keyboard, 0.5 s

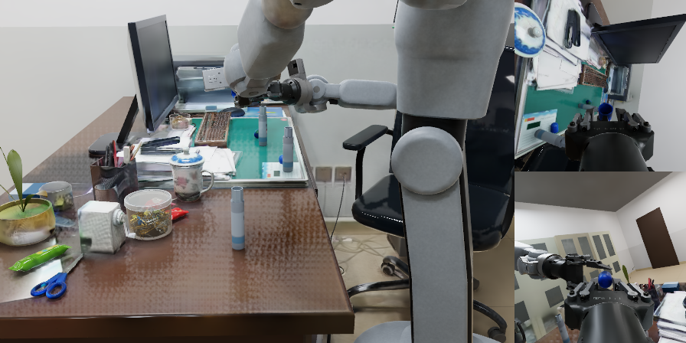R -47 238 1245, -72 -13 -68, -68 34 66, 27. L -51 240 1246, -13 34 93, -14 -94 32, 44. Camera 488, 0 34 94, 100 1 0

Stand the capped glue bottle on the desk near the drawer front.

R> x27 L> d5 r12 s37 z2
